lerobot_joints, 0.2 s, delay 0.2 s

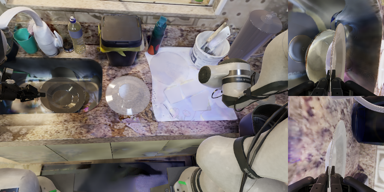R joints -44 21 24 -142 -110 120 67, 421 -629 87, 13 -86 -49, 7 -49 87, 5. L joints 2 49 29 -120 -79 102 79, 457 379 -42, 19 -79 -59, 11 -58 81, 5. Camera -16 0 844, 46 -13 -88, -7 -99 11
{"right_j1.pos": -44.4, "right_j2.pos": 21.1, "right_j3.pos": 24.1, "right_j4.pos": -142.3, "right_j5.pos": -109.5, "right_j6.pos": 119.6, "right_j7.pos": 66.5, "right_grip.pos": 6, "left_j1.pos": 2.2, "left_j2.pos": 49.3, "left_j3.pos": 29.4, "left_j4.pos": -119.7, "left_j5.pos": -78.7, "left_j6.pos": 101.8, "left_j7.pos": 79.2, "left_grip.pos": 6}

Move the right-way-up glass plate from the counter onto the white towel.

{"right_j1.pos": -41.0, "right_j2.pos": 12.7, "right_j3.pos": 30.1, "right_j4.pos": -149.4, "right_j5.pos": -102.7, "right_j6.pos": 117.3, "right_j7.pos": 66.1, "right_grip.pos": 0, "left_j1.pos": 2.9, "left_j2.pos": 37.5, "left_j3.pos": 31.5, "left_j4.pos": -125.8, "left_j5.pos": -72.9, "left_j6.pos": 94.1, "left_j7.pos": 74.0, "left_grip.pos": 0}
